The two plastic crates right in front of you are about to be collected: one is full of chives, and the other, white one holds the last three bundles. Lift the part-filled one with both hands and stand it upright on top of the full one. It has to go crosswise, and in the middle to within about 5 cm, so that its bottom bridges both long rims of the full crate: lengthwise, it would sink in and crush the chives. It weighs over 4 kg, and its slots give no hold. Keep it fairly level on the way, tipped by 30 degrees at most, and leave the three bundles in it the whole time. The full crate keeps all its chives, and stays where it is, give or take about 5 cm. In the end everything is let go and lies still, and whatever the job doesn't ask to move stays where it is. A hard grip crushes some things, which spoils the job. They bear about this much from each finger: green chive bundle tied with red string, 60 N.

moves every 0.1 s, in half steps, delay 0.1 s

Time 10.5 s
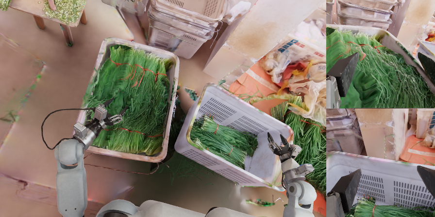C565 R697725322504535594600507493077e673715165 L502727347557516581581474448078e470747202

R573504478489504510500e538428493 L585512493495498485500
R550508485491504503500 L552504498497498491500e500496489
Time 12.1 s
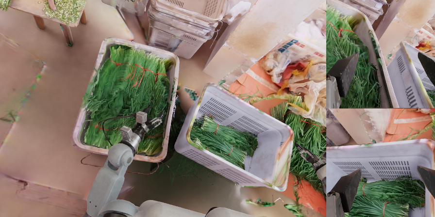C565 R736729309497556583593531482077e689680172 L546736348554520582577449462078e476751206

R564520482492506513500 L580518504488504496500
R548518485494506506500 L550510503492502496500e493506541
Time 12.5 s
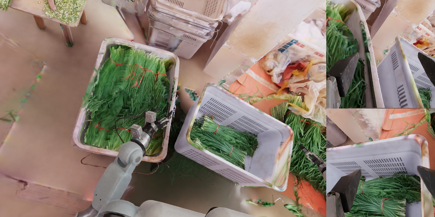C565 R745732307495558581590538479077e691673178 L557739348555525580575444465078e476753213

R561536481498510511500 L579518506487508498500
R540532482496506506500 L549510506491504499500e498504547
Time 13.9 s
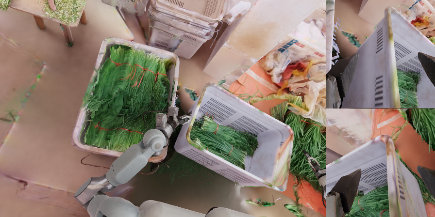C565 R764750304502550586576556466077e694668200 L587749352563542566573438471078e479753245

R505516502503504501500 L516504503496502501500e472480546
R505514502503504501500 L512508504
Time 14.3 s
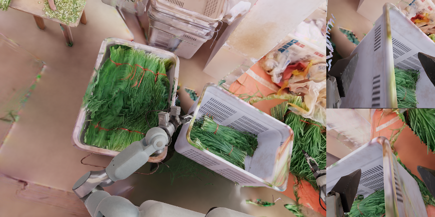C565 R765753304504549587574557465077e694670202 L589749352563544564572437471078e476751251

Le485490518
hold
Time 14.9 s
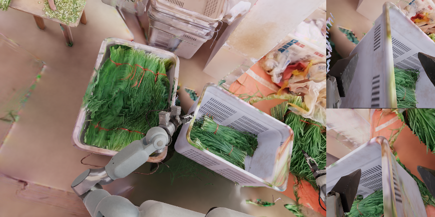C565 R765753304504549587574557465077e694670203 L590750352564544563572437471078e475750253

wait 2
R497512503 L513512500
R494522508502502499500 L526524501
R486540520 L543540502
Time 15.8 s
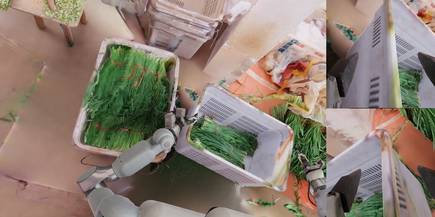C565 R761763312504547588574558465077e694675210 L600760354563544564573437472078e480751256

R490532514 L527526503
R495526515 L525520504
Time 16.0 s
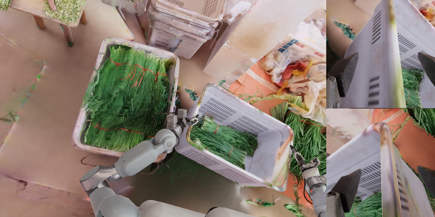C565 R760767314504548588574558465077e693677213 L602763355563545564573437472078e482751256

R493526515 L524520502
R495518510 L517512500
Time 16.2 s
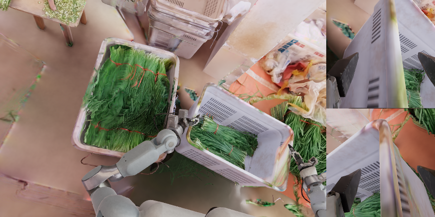C565 R759769315504548588574558465077e693678215 L605766355563545564573437472078e484751257

R498514505 L513510502
R498512507 L513508502e500496513
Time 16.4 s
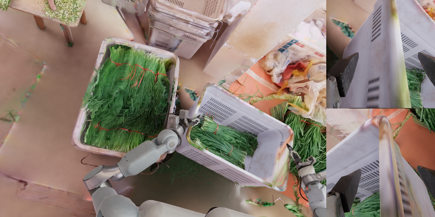C565 R758771316504548588574558465077e693680216 L606767355563545564573437472078e485752257

R496514508 L513508502e499494515
R496514508 L513508502
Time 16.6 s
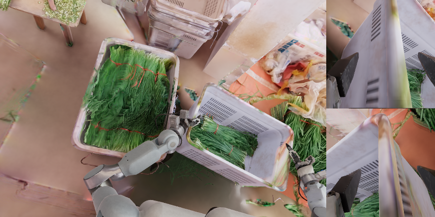C565 R758772317504548588574558465077e693680217 L607768356563544564573437472078e485751258

R499510503 L508504499
R499508504498500501484 L510504499500502500483
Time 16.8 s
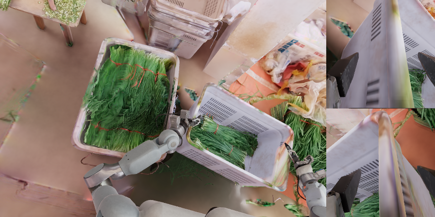C565 R757773318504548588574558465077e692681218 L608769356563545564573437472078e485751259

R499508504498500501484 L513504500500502500483
R498508505500500500460 L511502500499502498460
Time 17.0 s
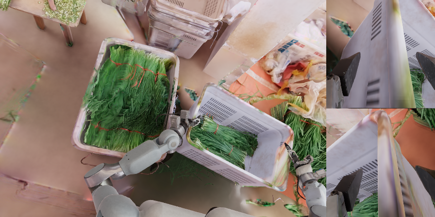C565 R758773318504548588574557465068e692682218 L608770356563545563573437472069e486751259

R496506501500500500460 L506500498501502497460
R496506499498500501460 L504498499502502499460
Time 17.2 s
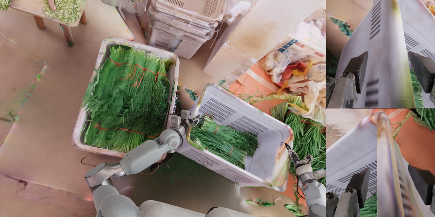C565 R758773319505548588574557465045e692682219 L609770356564544563572437471046e486751259

R494506500498500501464 L496502501501500502464
R494506500498500501476 L489510506499498503474
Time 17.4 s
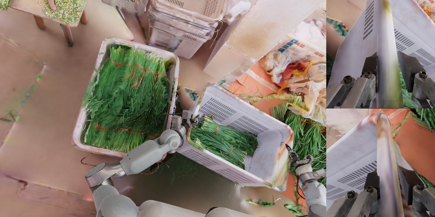C565 R758773319505548588574557465024e692682219 L611768355565543562571436470026e486751260

R494506500498498501476 L489510506499498503476
R494506500498498501476 L489510504499498503476
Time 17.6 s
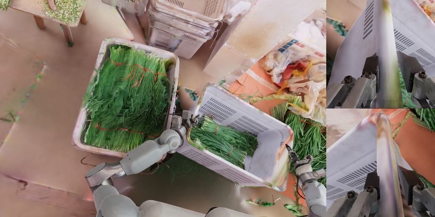C565 R758773319505548588574557464025e692682219 L611768355565543562571436470025e486751260

R494506500 L489510504499498503476
R496506499 L489510506
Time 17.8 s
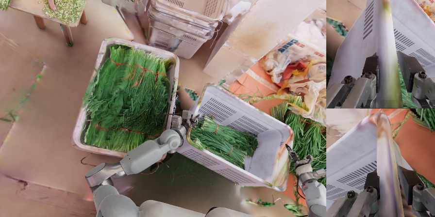C565 R758773319505548588574557465025e692682219 L611768355565543562571436470025e486751260

R496506499 L489510506
R496506499 L489510506
R496506499 L489510504
R496506499 L489510504
R496506499 L489510506
R496506499 L489510506
R496506499 L489510504
R496506499 L494504502499498503514
R496506499 L500500500499498503511
R496506499 L502504499501498502509
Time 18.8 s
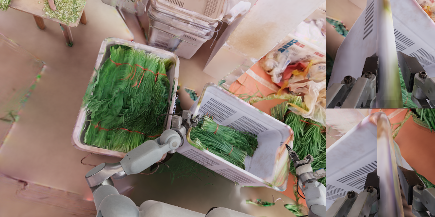C565 R758773319505548588574557465024e692682219 L610769355565544562572437471029e486751260

R496506499 L509502497
R496506499 L509504495
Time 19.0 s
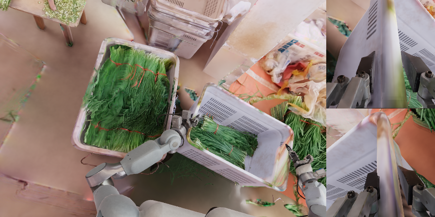C565 R758773319505548588574557465024e692682219 L610769356563544563572437471035e487751260

R496506499 L509504495e494494513
R496506499 L507502495499500498465e494494513
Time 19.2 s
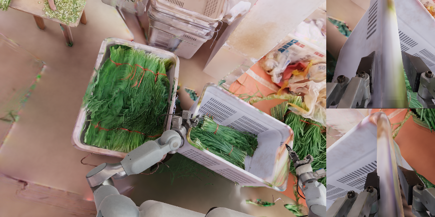C565 R758773319505548588574557465024e692682219 L611770355563544563572437471035e487751260

R496506499 L505498496500502500465
R496506499 L500500500500500500475
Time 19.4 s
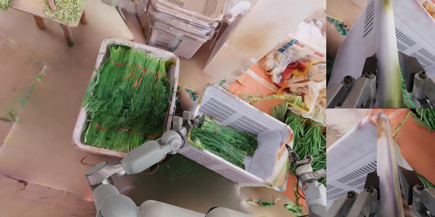C565 R758773319505548588574557465024e692682219 L612769355564544563572437471025e486750261

R496506499 L498502501500500500475
R496506499 L498502501500500500475
R496506499
R496506499
R496506499
R496506499
R496506499
R496506499
R496506499
R496506499
R501492504502500499490 L508486499501502497490
R507480508506502498490 L518470498502502495490
R507474513508502499490 L522460496504504492490
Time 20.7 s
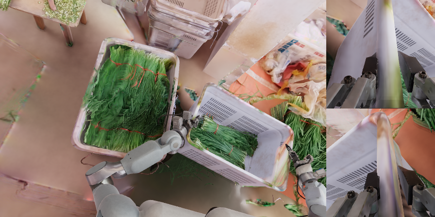C565 R758773319505548588574557465024e692682219 L612769355564544563572437471025e486750261

R504470518508500499490 L527452497505504490490
R507464521508500499490 L527446499507504489490
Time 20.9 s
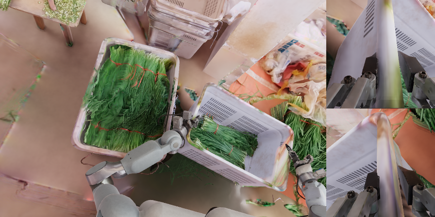C565 R758773319505548588574557464024e692682219 L612769355564544563572437471026e486750261

R508458523510500499490 L529438503507504489490
R509452525510500499490 L529432505507504489490e505492521
R512446528512500498490 L530424506508504487490e505490526
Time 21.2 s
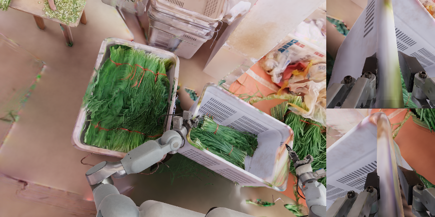C565 R758773319505548588574557464024e692682219 L612769355564544563572437471026e486750262

R511438530513500500490 L532418506508504487490
R511432532513500500490 L532414506509502488490
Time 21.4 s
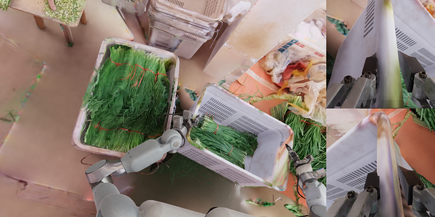C565 R758773319505548587574557464024e692681219 L612769355564545562572437471026e486749263

R513422538514500497490 L531404508509502488490
R514416540514500497490 L532394508510504486490
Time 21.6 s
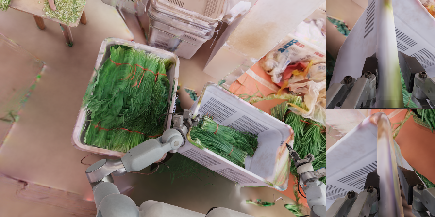C565 R758771320505549587574557464025e692680218 L611768356563546563573437472026e486749264

R515406543514500497490 L533382510509504484490
R515398548515500499490 L534374511510502486490
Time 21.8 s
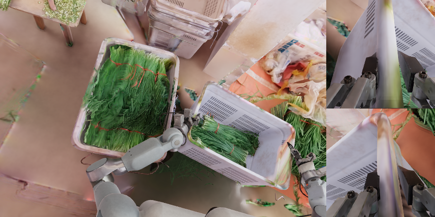C565 R758768321505549587574557464024e693679218 L612766357563546563573437472026e487749265

R515388550515498499490 L533362510510502486490e522484537
R515380554514498497490 L532354508509502484490e521482541
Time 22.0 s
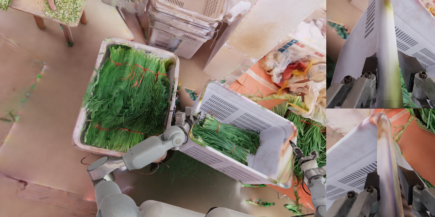C565 R759764323504549587574557465025e693676218 L612761358562546563573438473026e488748267

R513374555516496497490 L532350506512502485490
R511372555516496498490 L529350505512502485490
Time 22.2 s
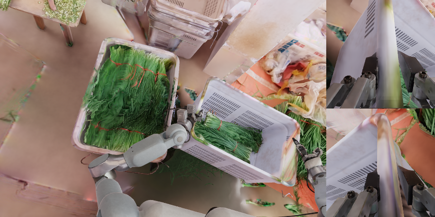C565 R760757326503549587575557465024e693674218 L612755359562546564574437474026e489747270

R509378550515496499490 L528358501510502486490
R507380550515496499490 L525364500510502486490
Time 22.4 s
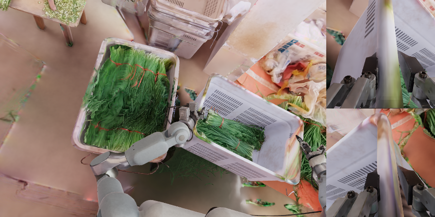C565 R760751328502549587575557466024e693672218 L612748360561546564574438474026e491746272

R506394547516498498490 L525378498510502486490
R505404543516498497490 L525388498510502486490e510480535
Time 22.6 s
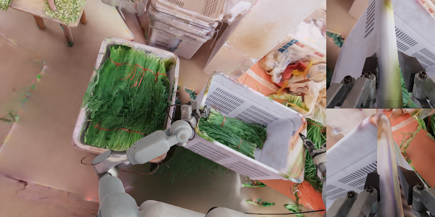C565 R760745330501549587575557467024e693670218 L612743361561546565574437475026e492745274

R504422535514498497490 L526406495510504486490e506482528
R502436529513498500490 L525420493511504488490
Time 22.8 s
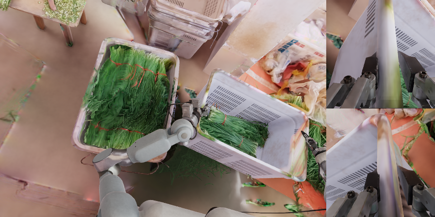C565 R761742332501548588576557468024e693669218 L612739361560545566574437476026e493744276

R500446525513498500490 L525430491511504488490
R500446525515500499490 L525430491511506488490
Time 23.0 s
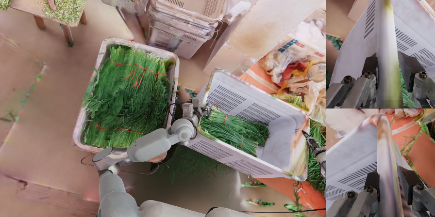C565 R761741332501548588576557468024e693668218 L612739361560545566574437476026e492743277

R500446525515500499490 L525430491511506488490
R500444525515498499490 L525430491508506487490
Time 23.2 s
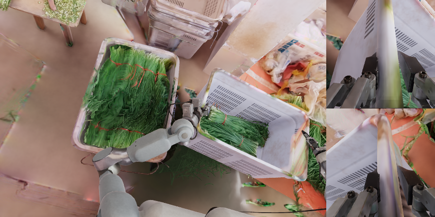C565 R761742332501548588576557468024e693668218 L612739362560545566574437476026e492743277

R502442525515498499490 L528428490508506487490
R502442525515500499490 L526428491510506486490
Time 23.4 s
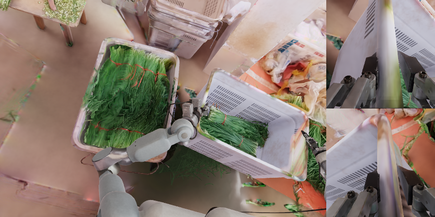C565 R761742332501548588576557468024e693668218 L612739361560545566574437476026e492743277

R501442527515500499490 L525428491511504488490
R501442527515498499490 L525428491511504488490
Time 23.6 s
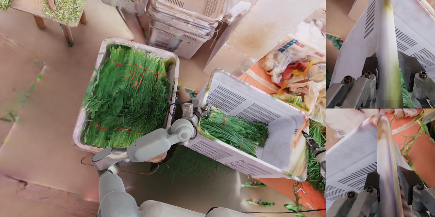C565 R761742332501548588576557468024e693668218 L612739361560545566574437476026e492743277

R503442527515498499490 L526428491508506487490
R503444527515498499490 L526430491508506487490
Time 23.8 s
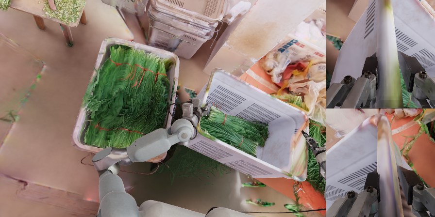C565 R761742332501548588576557468024e693668218 L612739361560545566574437475026e492743277

R500444525513500500490 L525430491511504488490
R501444527513500500490 L525430493511504488490
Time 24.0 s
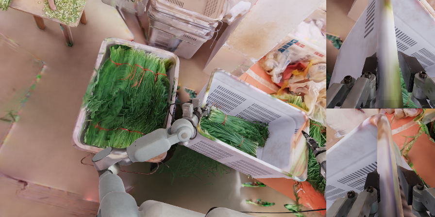C565 R761742332501548588576557468024e693668218 L612739361560545566574437475026e492743277

R501442527515500499490 L526430491508504487490
R502444525515498499490 L528432488508506487490
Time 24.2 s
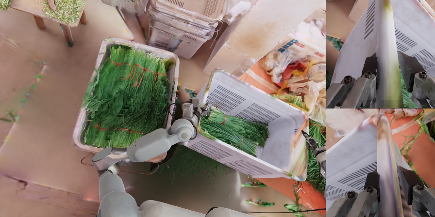C565 R761742332501549587576557467024e693668218 L612738362560545566574438475026e492743277

R502444525515498499490 L526430491508506487490
R502442525515500501490 L526430491508506487490
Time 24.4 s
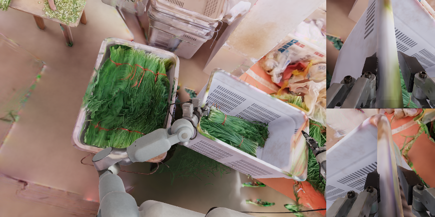C565 R761742332501549587576556468024e693668218 L612738361560545566574437475026e492743277

R501442527515500501490 L525430491508506487490
R501442527515500499490 L525430491511504488490
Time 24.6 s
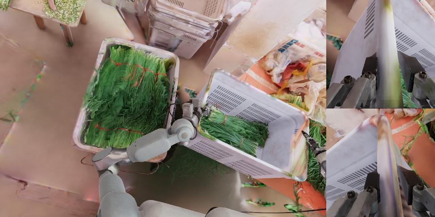C565 R761742332501549587576557468024e693668218 L612739361560545566574437476026e492743277

R501442527515498499490 L525430493511504488490
R501442527515498499490 L526430491508504487490
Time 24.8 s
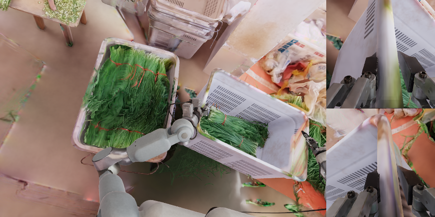C565 R761742332501549587576557467024e693668218 L612738361560545566574438475026e492743277

R501442527515500499490 L526430491508506487490
R499444528515498501490 L523440492507504489490
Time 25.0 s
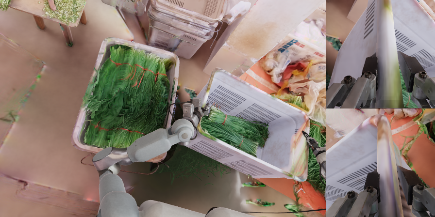C565 R761741332502548587576556467024e693668218 L612737361561544566573437475025e492743277

R497444529515498501490 L521448493507504489490
R497444529515498499490 L520450491507504491490
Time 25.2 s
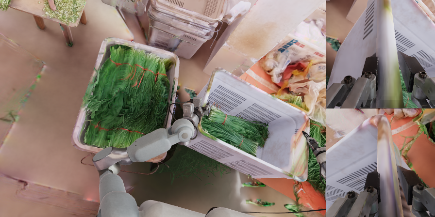C565 R761742331502548587576557467024e693668218 L612736361561544566573437475025e493743277

R495444529515498499490 L521450493507504491490
R495442529515498501490 L520450491507504491490
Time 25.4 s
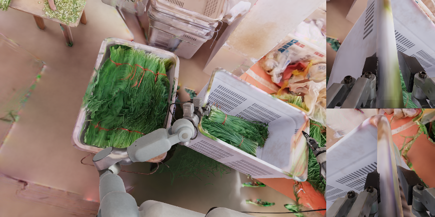C565 R761742331502548587576556467024e693669218 L612736361561544566573437475025e493743277

R497442529515498501490 L520452491507504489490
R495444529515498501490 L520452491505504490490
R495444529515498501490 L520452491506504492490
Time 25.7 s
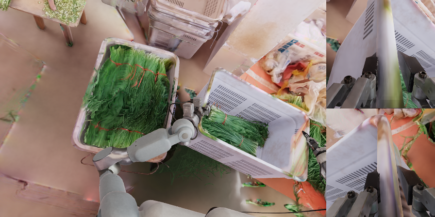C565 R762742331502548587576556467024e693669218 L613736361561543567573437475025e493743277

R495444529515498501490 L520454491506504492490
R495442529515498501490 L520454491506504492490
R496442531515498501490 L520454491506504492490
R496442531515498501490 L520454491506504492490
R499430532515498499490 L517444494506504492490
R502418535515498499490 L513436495506502492490
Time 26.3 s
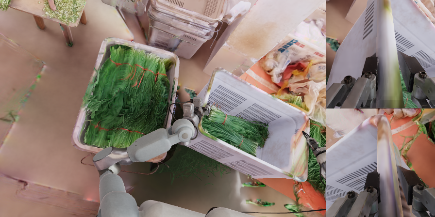C565 R762742331502549587576556467024e693668218 L613736361561543566573436475025e493743277

R502396542516498498490 L512416498508502493490
R500384549516498498490 L512402498508502493490e513476536
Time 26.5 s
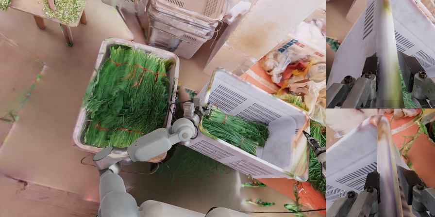C565 R762740332501549587576556467024e693668218 L612734361561544566573436475025e493742278

R497366552516496498490 L509386501507500491490e516468545
R493356553517496500490 L507378502507500491490
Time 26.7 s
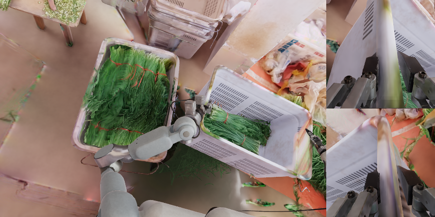C565 R762734334501549587576556468024e693666218 L612728362560544567573436476025e494740281

R492354549517496500490 L506378504508502493490
R489358546516496498490 L506378504508502493490
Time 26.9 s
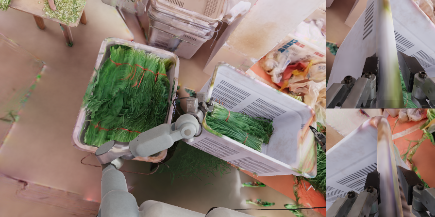C565 R761726336500549587576557468024e692663218 L611721363560544567573436476025e496738285

R486360543516498498490 L504384505508502493490
R482364540516498498490 L502390506506504494490e506452547
